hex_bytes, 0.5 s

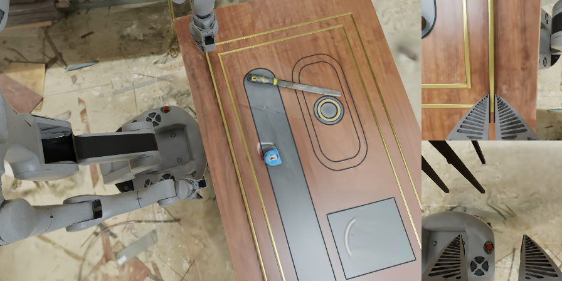R -66 1270 -24, 21 98 5, 25 0 -97, 119. L -21 978 535, 1 100 1, -97 2 -24, 8. Base. Camera 1003, 0 99 15, 100 0 0

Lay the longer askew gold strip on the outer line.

80080080080080080001B8877B081382A7F8806FFF800800800
